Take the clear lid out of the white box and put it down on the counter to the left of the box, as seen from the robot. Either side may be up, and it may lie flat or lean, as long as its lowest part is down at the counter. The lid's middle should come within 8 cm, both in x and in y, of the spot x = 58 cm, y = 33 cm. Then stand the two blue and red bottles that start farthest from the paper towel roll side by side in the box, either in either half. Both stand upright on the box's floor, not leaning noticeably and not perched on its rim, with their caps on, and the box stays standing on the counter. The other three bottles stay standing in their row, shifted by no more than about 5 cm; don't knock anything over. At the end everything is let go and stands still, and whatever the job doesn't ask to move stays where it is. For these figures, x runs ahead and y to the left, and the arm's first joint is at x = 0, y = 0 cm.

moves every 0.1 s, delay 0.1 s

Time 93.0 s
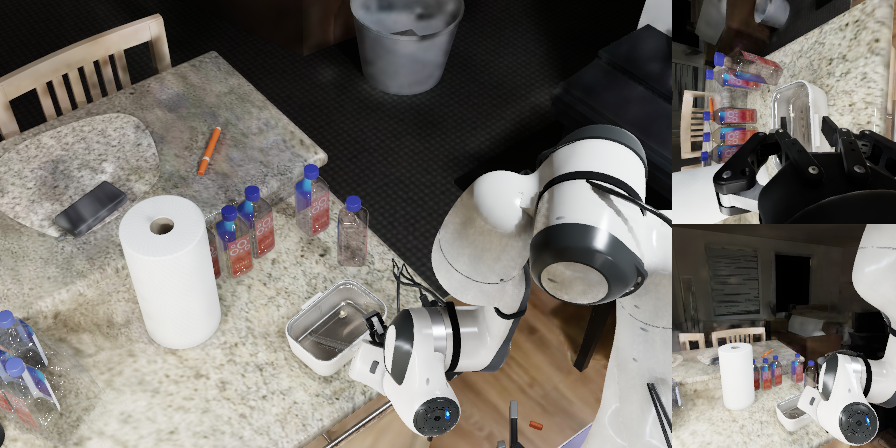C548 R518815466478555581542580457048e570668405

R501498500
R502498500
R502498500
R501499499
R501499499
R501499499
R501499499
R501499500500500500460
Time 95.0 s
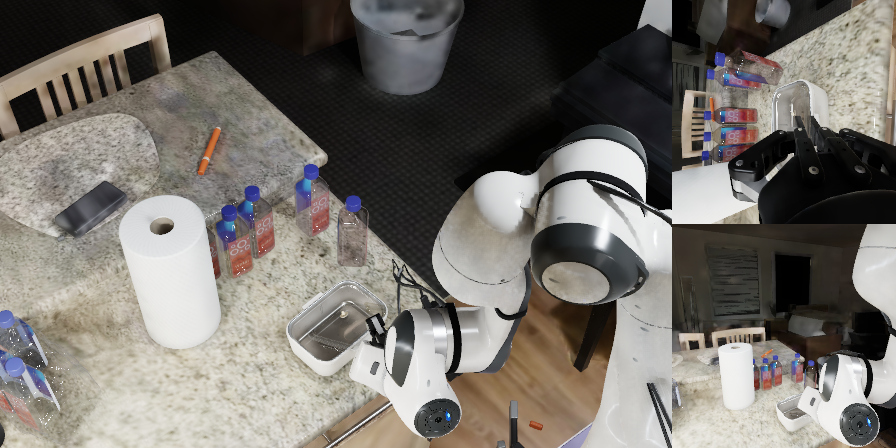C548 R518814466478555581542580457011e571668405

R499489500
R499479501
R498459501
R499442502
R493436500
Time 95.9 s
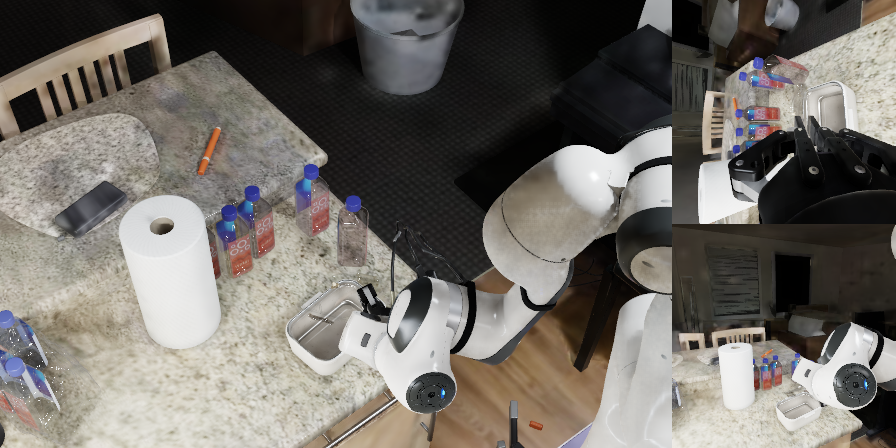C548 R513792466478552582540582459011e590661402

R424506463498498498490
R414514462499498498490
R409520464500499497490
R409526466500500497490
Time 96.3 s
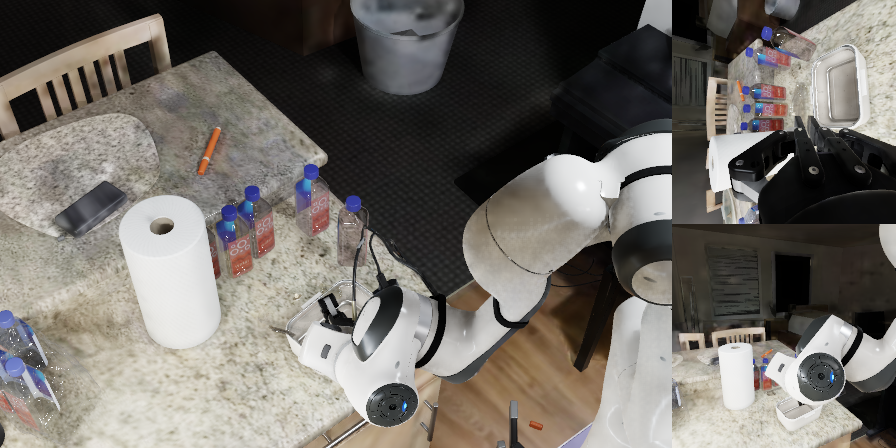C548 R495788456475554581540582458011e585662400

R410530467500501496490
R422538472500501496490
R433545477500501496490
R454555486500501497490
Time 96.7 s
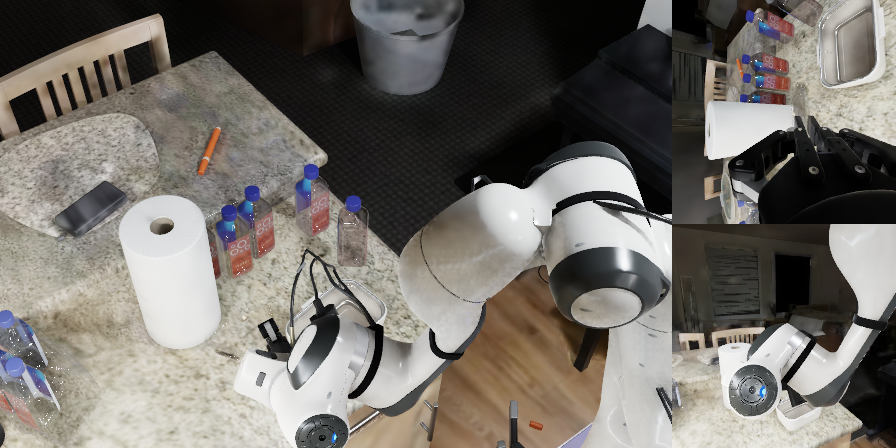C548 R473792446474554580541581458011e568669398

R471562492500501497490
R483559497
R488554497
R488543497
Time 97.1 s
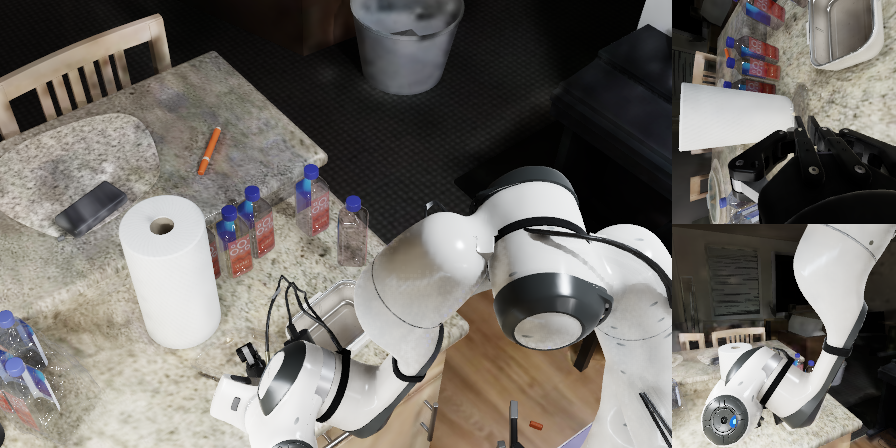C548 R466806444476555580543580458011e556678397

R488536497
R488525497
R489518497
R490513497
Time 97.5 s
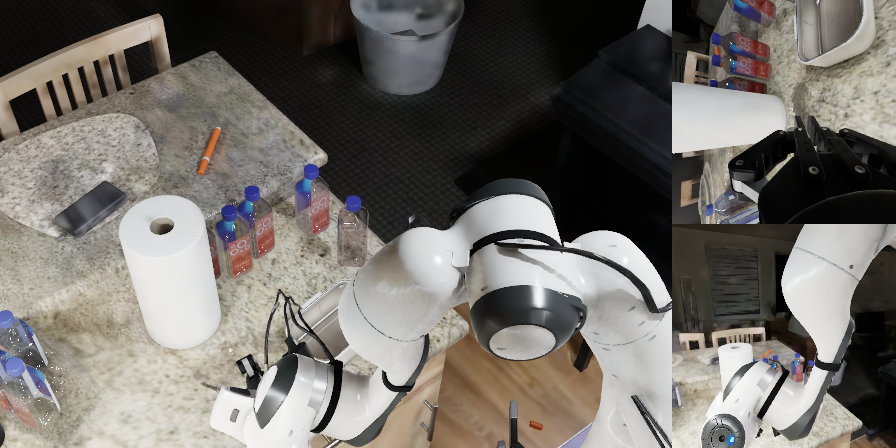C548 R466813444478555580543580457011e551682397

R490511497
R491511497
R493511497
R495509499
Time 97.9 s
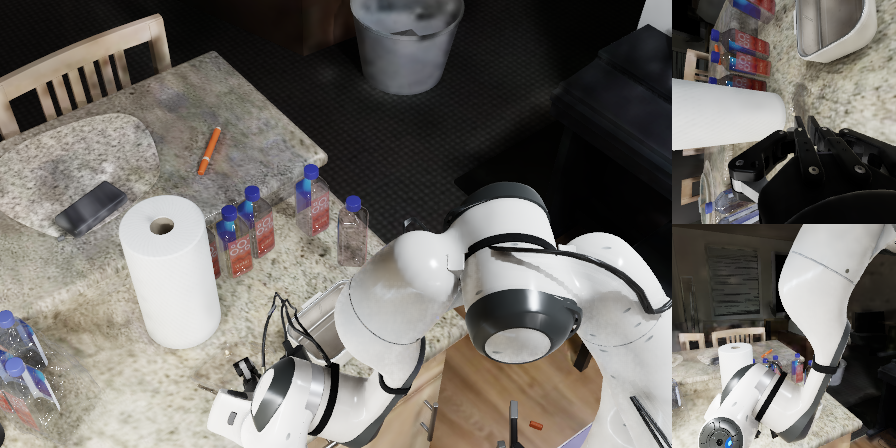C548 R464815444477555580542580457011e549684397

R497505501
R499501502
hold
R502500501
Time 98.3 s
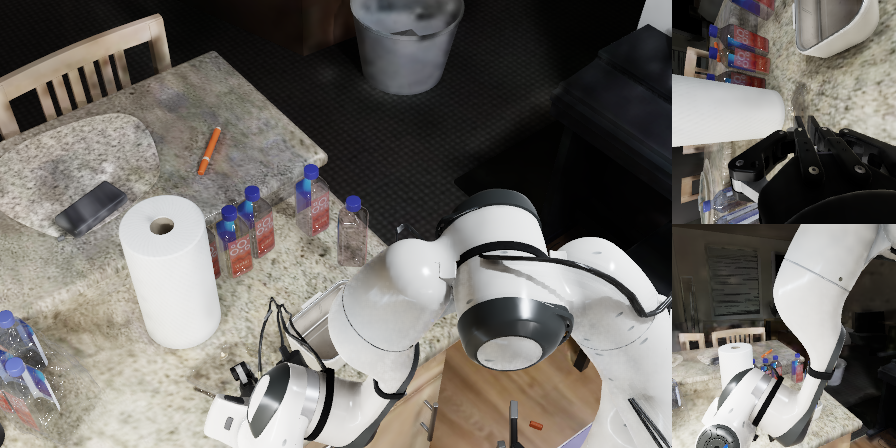C548 R463817444476554581542581458011e548686396

R502500500
R502500499
R502500499
R502500499
R502500499
R502500499
R502500499
R505507497500500500524
R507514495500500500524
R510523492500500500523
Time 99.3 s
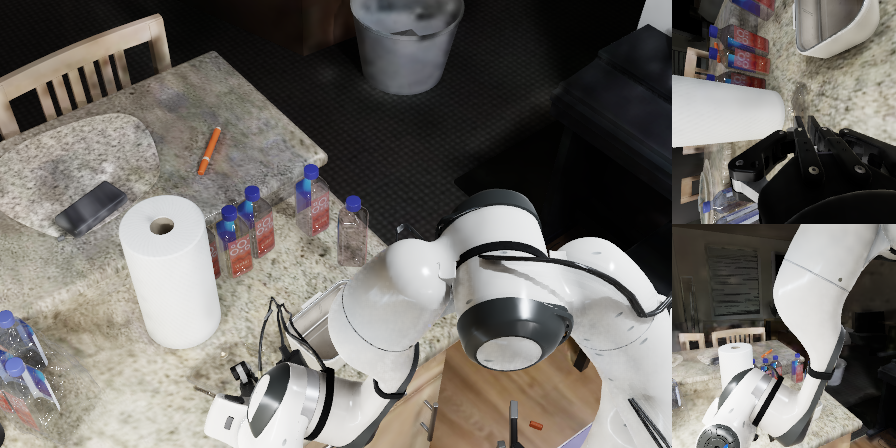C548 R463817444476554581542580458016e547686396

R509529491500500500514
R508534491500500501505
R506536493
R506530492
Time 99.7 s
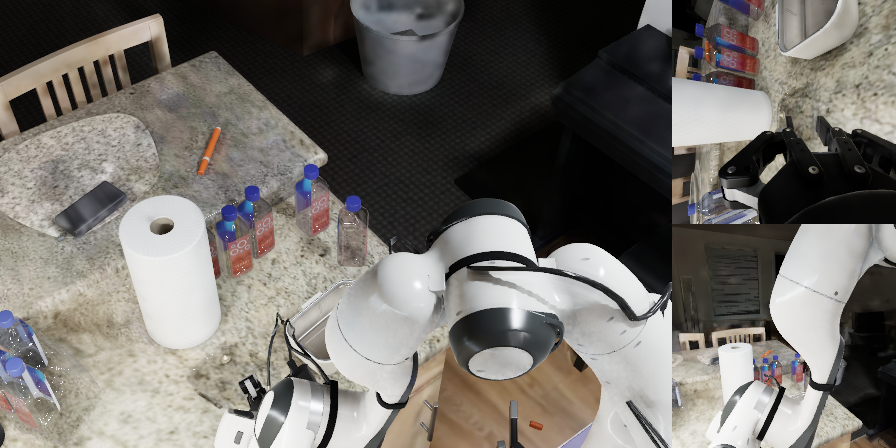C548 R467825441477555580544580458035e545689395

R505523491
R507513486
R511505482
R512501482
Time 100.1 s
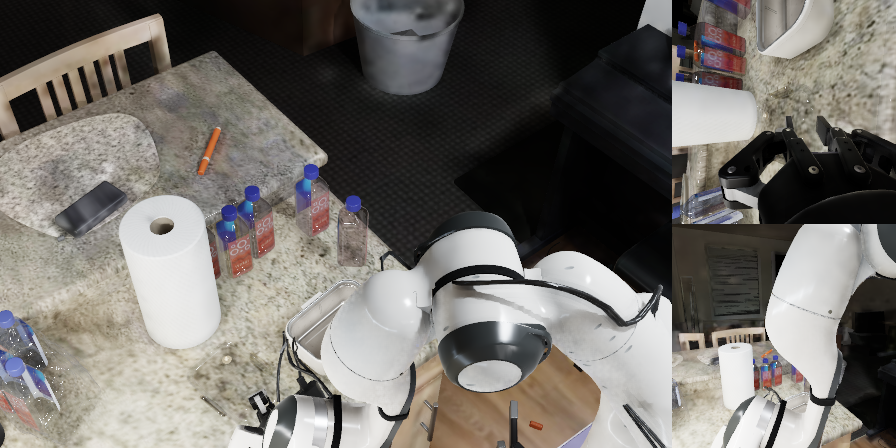C548 R470832438477556580544579458035e542693393

R515498484
R511496490
R508495495
R505493498
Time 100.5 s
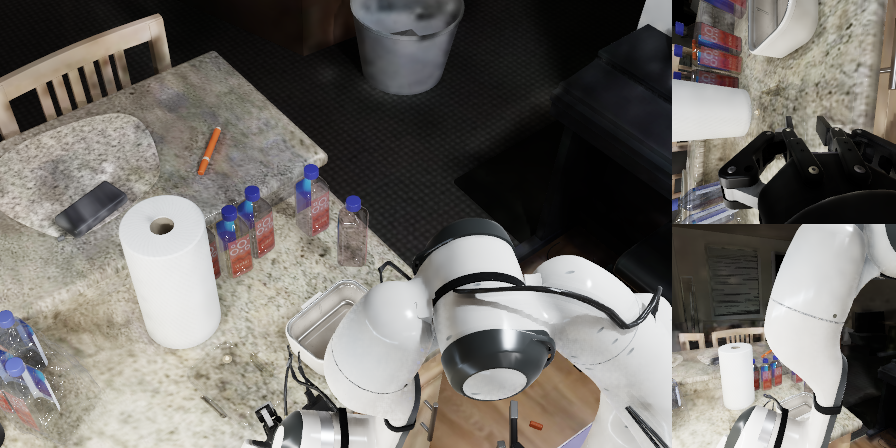C548 R473834433476555580544580458035e542693391

R504493499
R503493499
R503493499
R503494499
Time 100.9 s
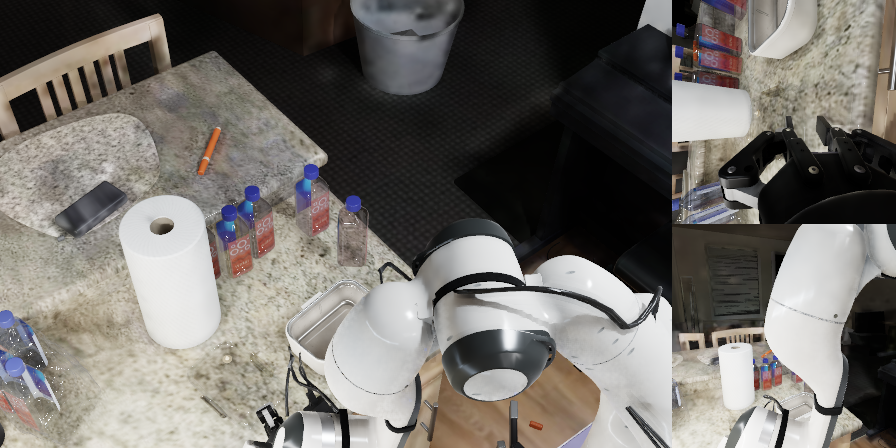C548 R473834433476555580543580459035e542693391

R503496499
R502498500
R502500501
R501501502
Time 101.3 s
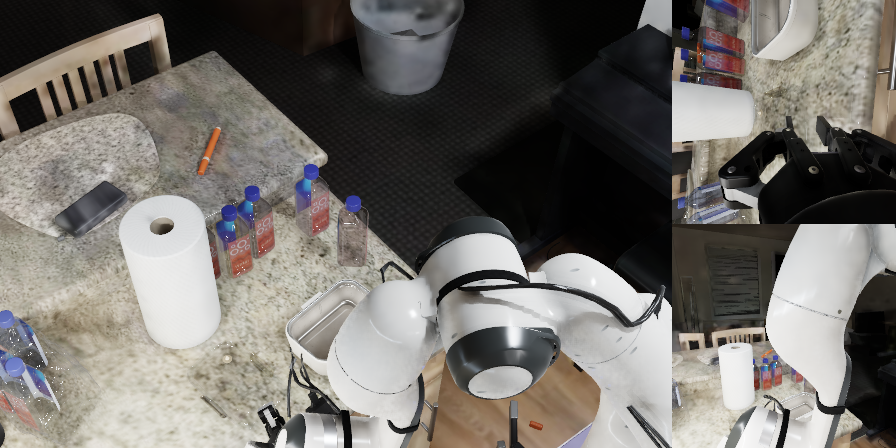C548 R474832433475554581542581459035e543692391

R501501502
hold
hold
hold
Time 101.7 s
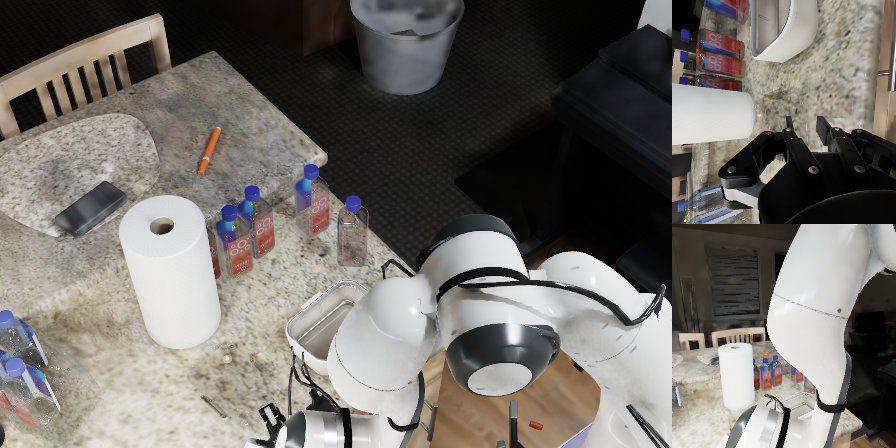C548 R474832433476554581542581458035e543691391

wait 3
R499490500500500499517
R499480500500500499517
R500457501500501499514
R502438502499501499505
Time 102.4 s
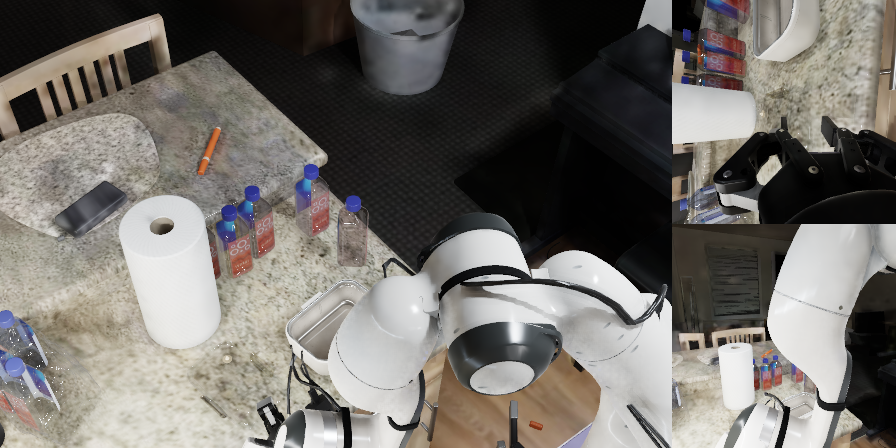C548 R473830433476554581542581458049e545689392

R507422511496504501500
R512413520493506502500
R521418536487511504500
R527427548482514506500
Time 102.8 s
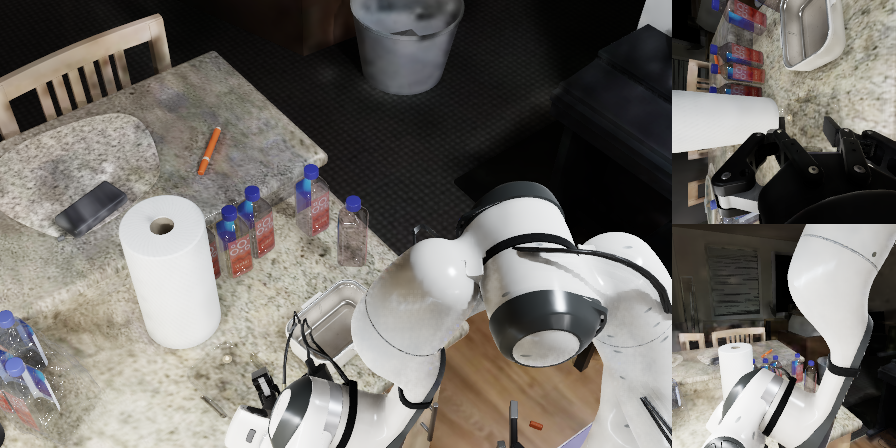C548 R473809437479556580537581454052e556678394

R532446562476518509500
R534461571473521511500
R534477576471523512500
R532488577471524513500
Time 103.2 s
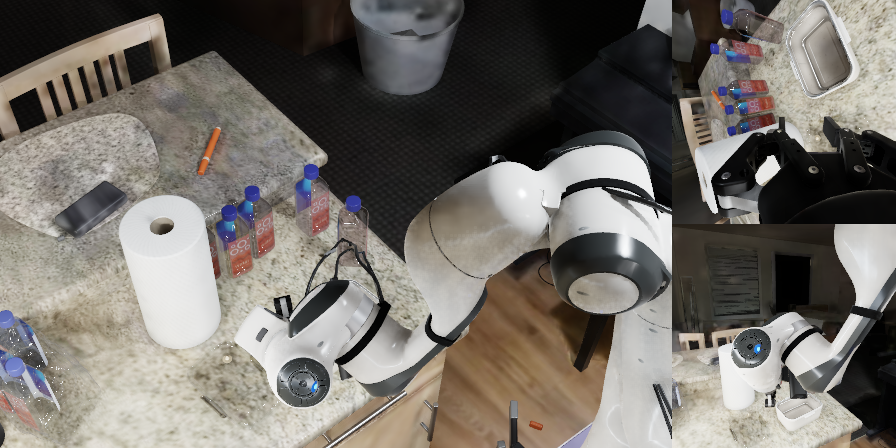C548 R482792456489571570518571431052e574667402

R529494576471524514500
R526497576471524514500
R524497577472525514500
R521495580473525515500
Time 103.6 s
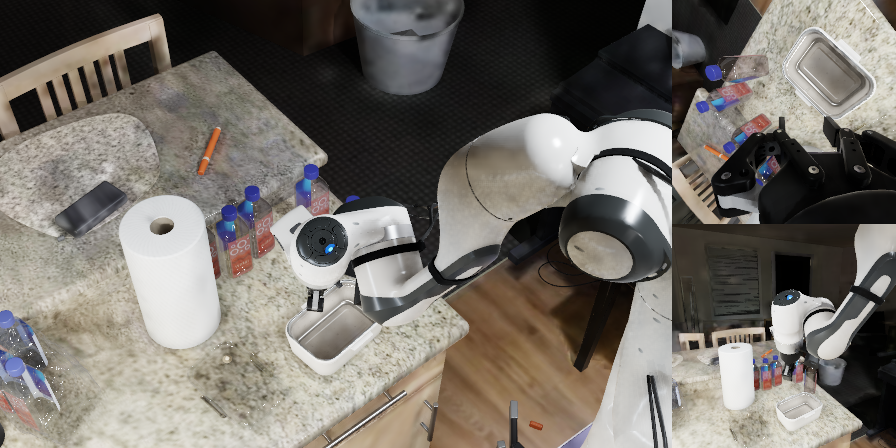C548 R494790479496588547487546412052e581664410

R517495584474524515500
R515497587475524515500
R513503587479520512500
R512508584482516509500
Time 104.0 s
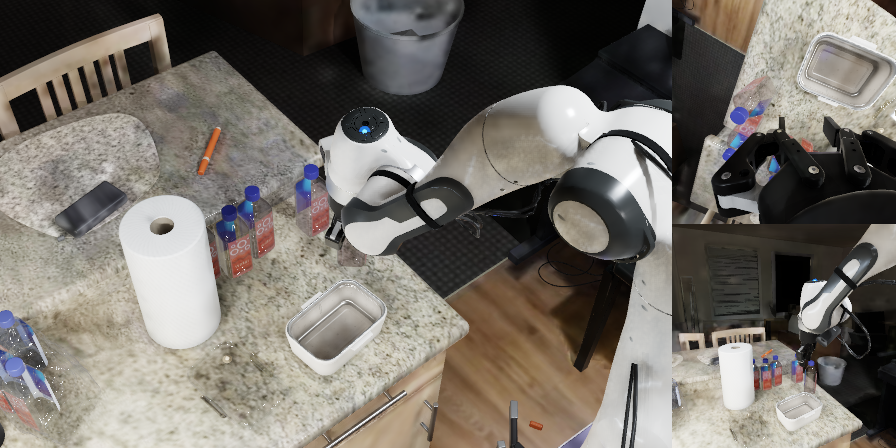C548 R505787503490597522456516412052e583666417

R506513574487510505500
R503516565492505503500
R497516550495501501500
R495515537
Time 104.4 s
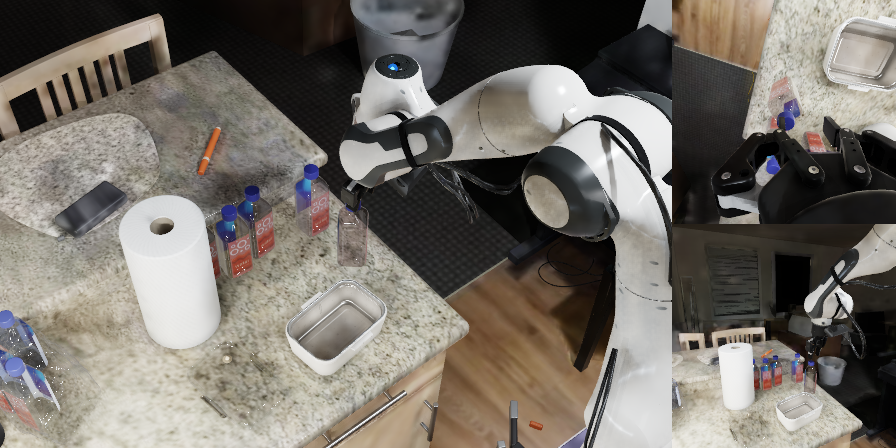C548 R512788523486598511444502417052e580671428

R492511524
R491507515
R492505510
R493504508
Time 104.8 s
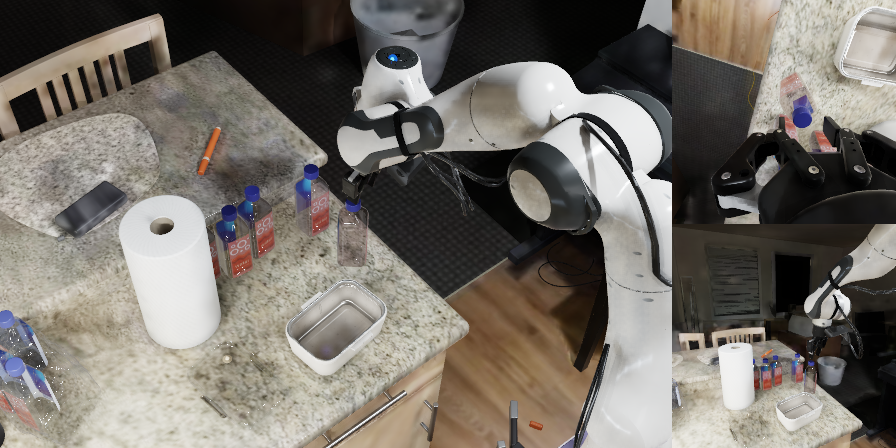C548 R512790529486599510444500417052e578674433

R494504507
R496504507
R497504505
R499503503
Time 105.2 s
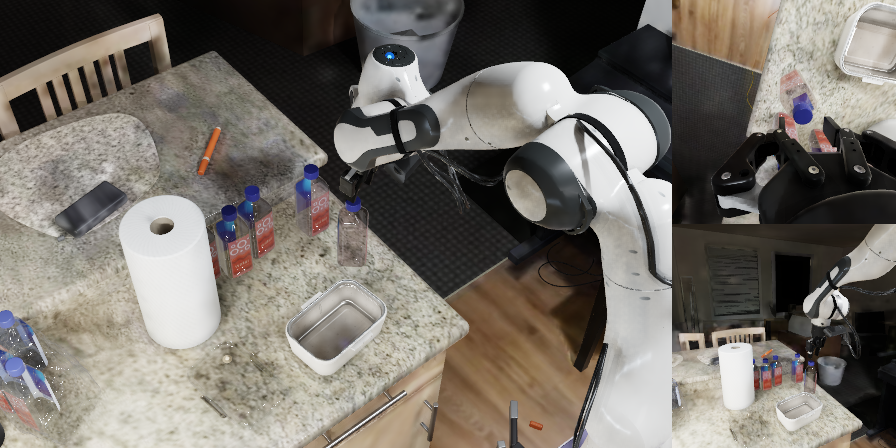C548 R511791530486599509445500416052e577675434

hold
hold
R500498499
R500498499
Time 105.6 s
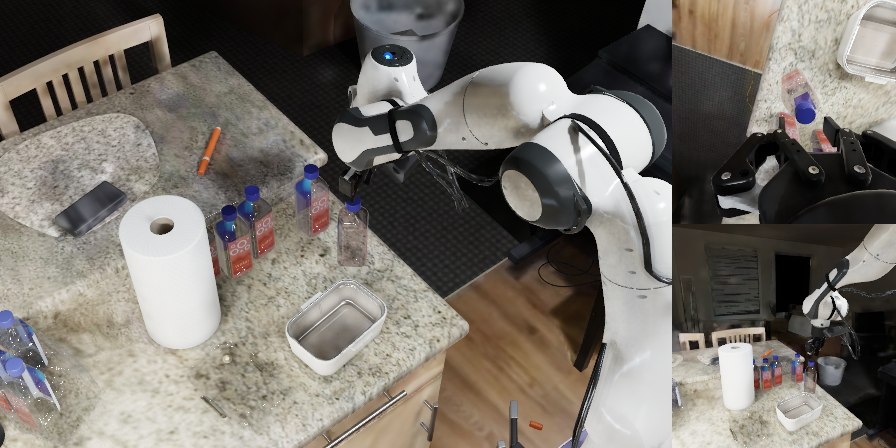C548 R510792531486599509445500416052e576676435

R501498499
R501499498
R501499498
R501499498
R501499498
R501499498
R500508497
R499516496
R498522496
R497526498
R497521502
R497515504503501501500
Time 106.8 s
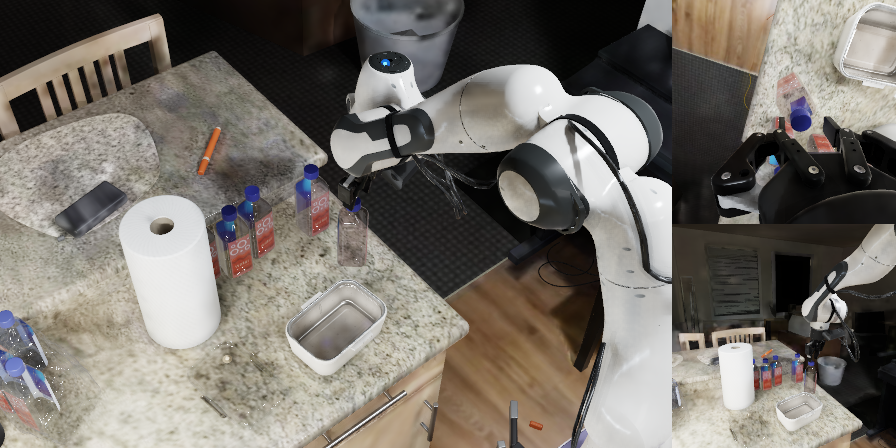C548 R510796529487599507446498416052e575677435

R498509505503501501500
R498505505503501501500
R498503505503501501500
R498503504503501501500
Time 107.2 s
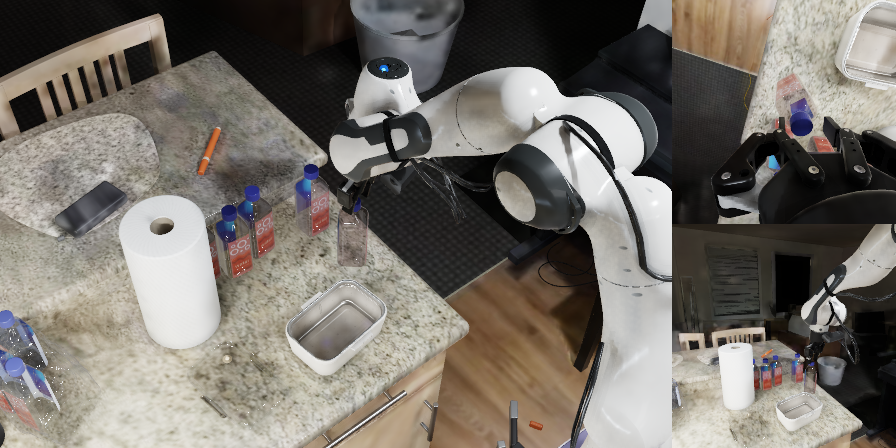C548 R510798529487599507445499416052e574678436

R499504503
R500504501
R500503501
hold
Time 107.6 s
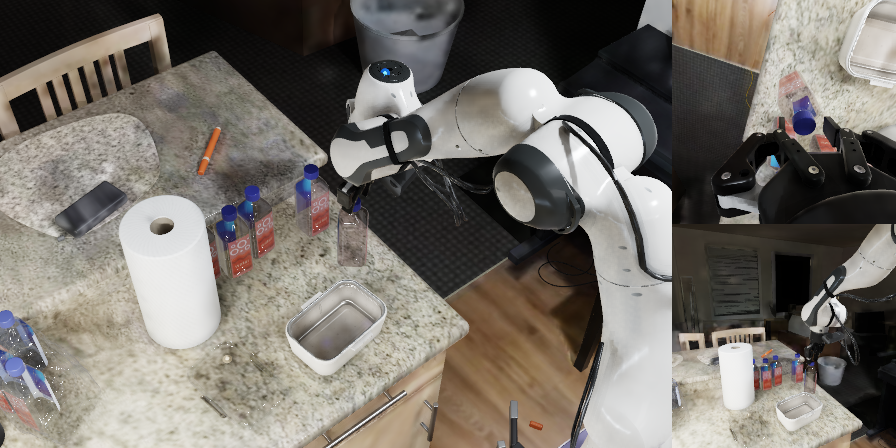C548 R510799530486599509445500416052e574678436

hold
hold
hold
R499499500500500500460
R499499500500500500460
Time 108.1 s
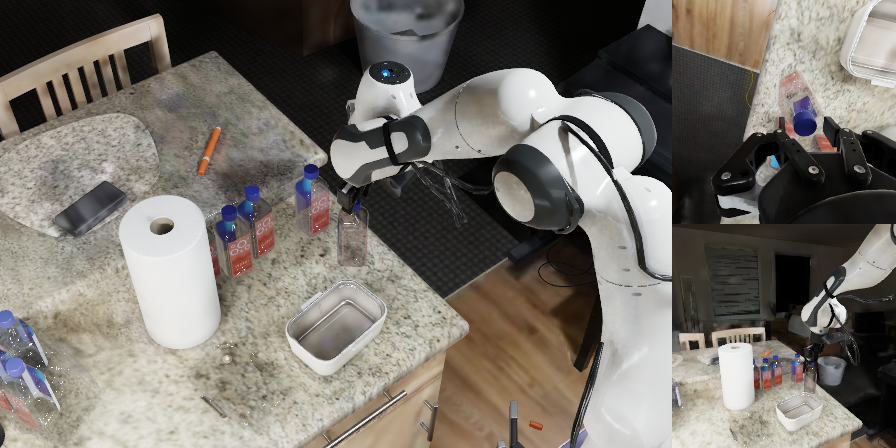C548 R510799530486599510445500417050e574678437

R499499500500500500460
R499499500500500500461
R500499500500500500470
R500499500500500500471
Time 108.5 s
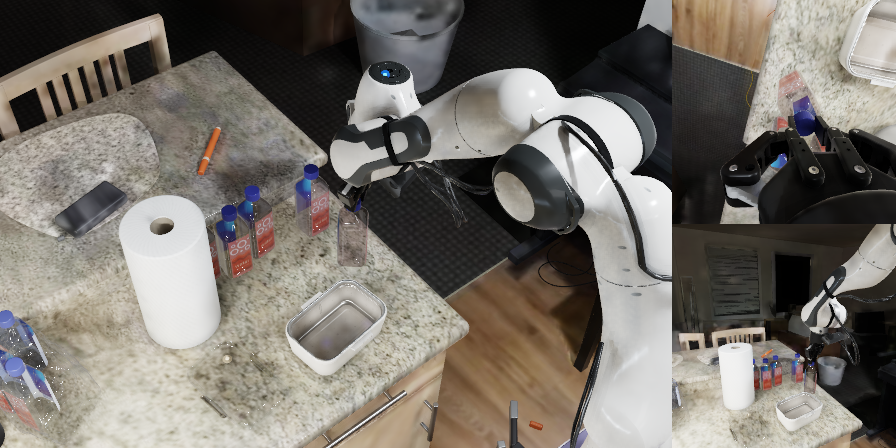C548 R510799530486599510445500417029e574678436

R500499500500500500471
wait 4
R500488500
R500477500
R500455495
R500435490
R501430474
R504434460
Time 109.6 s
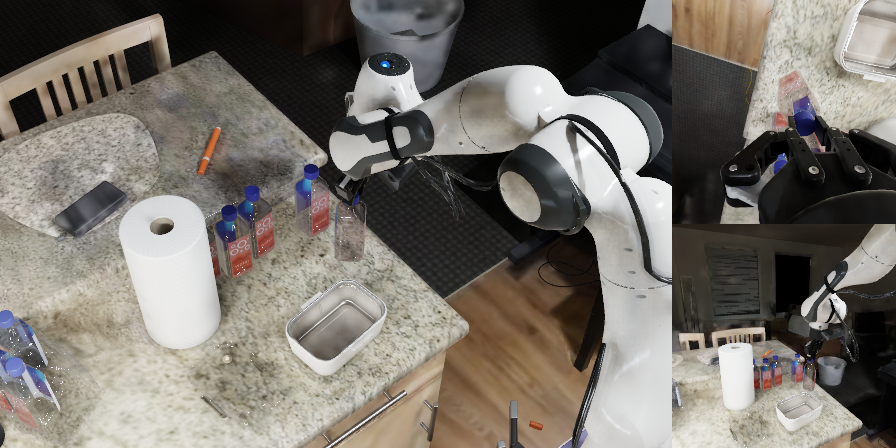C548 R508792529485598510444499417029e576676434

R507454446500505498490
R511473435500510498490
R513487435500522498490
R514493440500531498490
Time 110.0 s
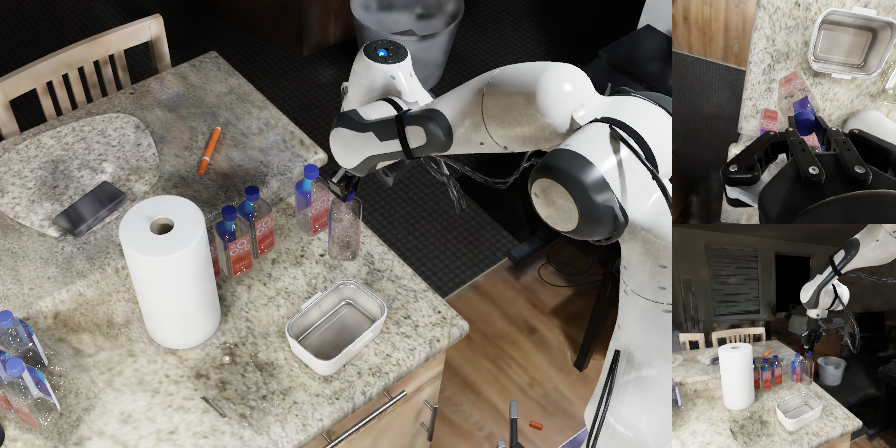C548 R506780515485598510439499421029e582668424

R512494448502538499490
R511492453503541500490
R510491454503536500490
R509490454503530501490
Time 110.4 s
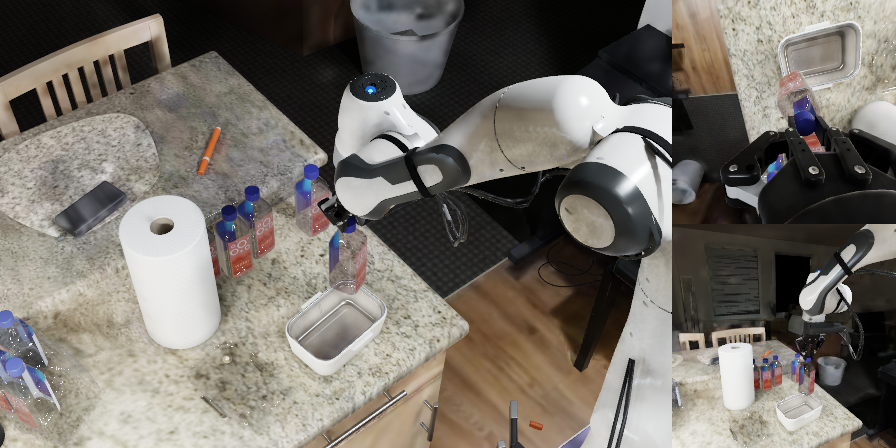C548 R506782498492599512414500449029e586664416

R509489462503521501490
R508488470503513501490
R507488483503507501490
R506487494503503501490
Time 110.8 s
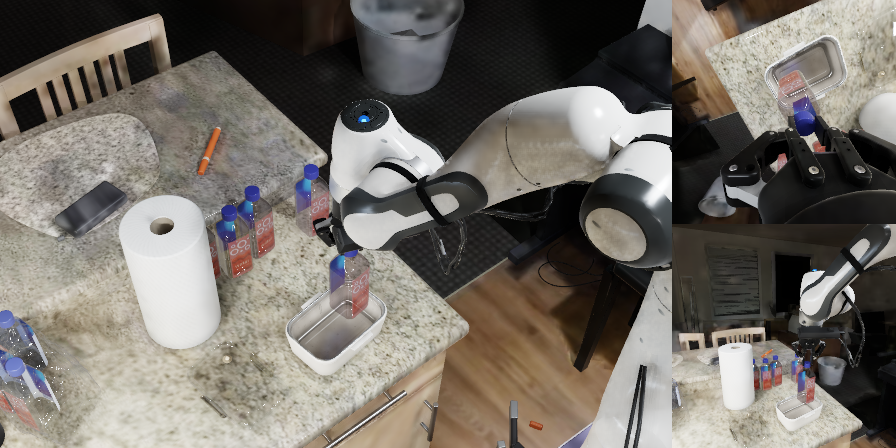C548 R507782486496599514405500469029e590662411

R505487500503501501490
R504488503503500501490
R504488504503499501490
R504488504503499501490
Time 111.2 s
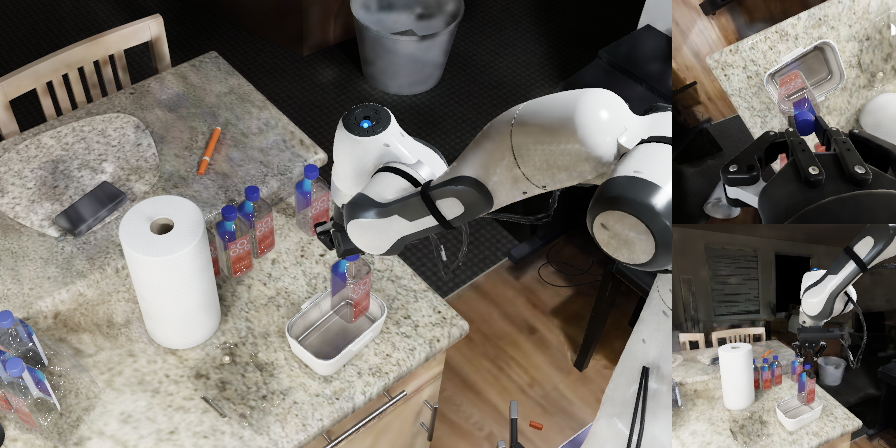C548 R507782484496599514404500471029e591661409

R504489503503499501490
R504492503
R503496502
R502499502
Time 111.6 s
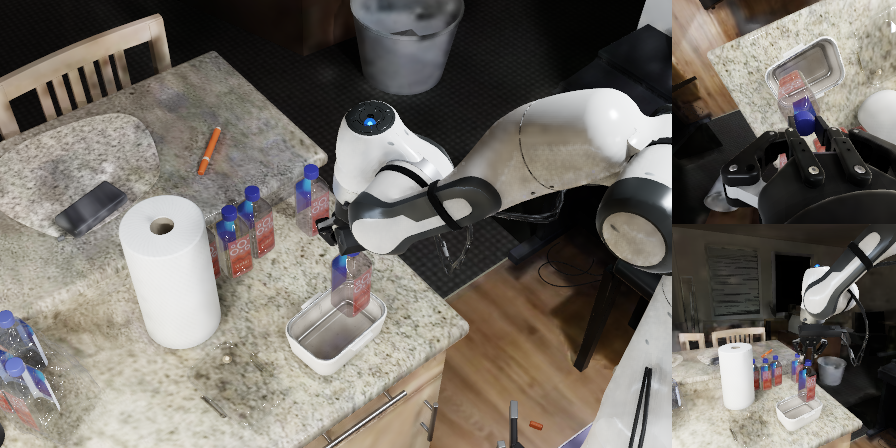C548 R508779485495599516404500471029e593661408

R501502501
R499502501
R499502501
R498501501
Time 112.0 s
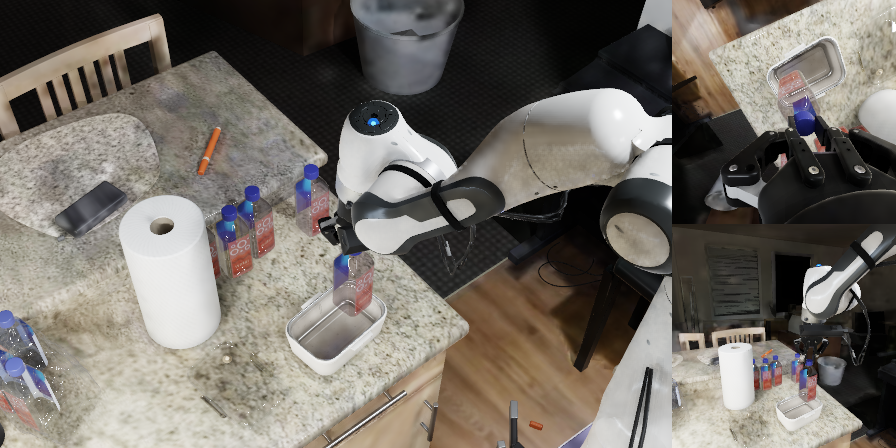C548 R509779485495598517404500471029e594661408

R498501501
R498501501
R498501501
R498501501
R498501501
R498510501
R498519502
R498530501500499499490
R499539501
R501540500
